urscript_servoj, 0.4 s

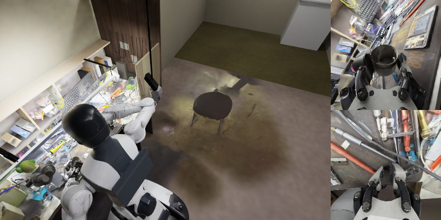R joints -15 -12 17 -125 -9 51 75, 363 -309 13, 26 -3 -96, -6 -100 2, 15. L joints -75 50 111 -132 115 -7 2, 341 62 79, 70 -71 -6, -51 -43 -74, 59. Camera -526 269 1293, 33 -59 -74, -87 -49 0
servoj([-0.2608, -0.2158, 0.2973, -2.1774, -0.1561, 0.8969, 1.3015]) # right
rq_move(224) # right
servoj([-1.3032, 0.8792, 1.9398, -2.3070, 1.9998, -0.1257, 0.0296]) # left
rq_move(130) # left

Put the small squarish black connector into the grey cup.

servoj([-0.2258, -0.1964, 0.3124, -2.2104, -0.1626, 0.9091, 1.3475]) # right
rq_move(241) # right
rq_move(153) # left
